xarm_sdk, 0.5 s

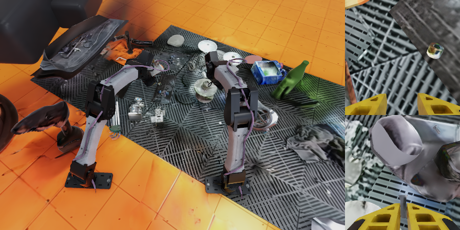R 504 -324 121, 39 -54 -75, -82 -57 -1, 6. L 563 89 69, 54 -12 -83, -68 -65 -34, 29. Camera -173 -49 848, 54 0 -84, 3 -100 2
right.set_servo_cartesian([504.2, -323.6, 121.1, -178.9, -41.4, -55.9])
right.set_gripper_position(52)
left.set_servo_cartesian([563.4, 88.8, 68.9, -157.8, -25.7, -56.0])
left.set_gripper_position(257)

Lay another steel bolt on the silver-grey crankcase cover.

right.set_servo_cartesian([495.6, -374.8, 108.2, -176.1, -43.5, -63.8])
right.set_gripper_position(0)
left.set_servo_cartesian([561.7, 48.6, 63.2, -155.8, -26.2, -66.7])
left.set_gripper_position(249)
